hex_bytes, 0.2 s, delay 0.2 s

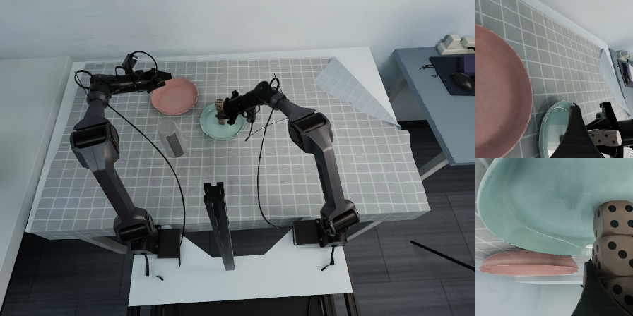R -85 880 647, -76 64 10, -12 1 -99, 26. L -275 746 701, 72 45 53, 61 -77 -17, 49. Camera 937, -2 89 46, 100 2 0

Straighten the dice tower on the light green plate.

80B80180380F7F58029DD80080080080080080080F
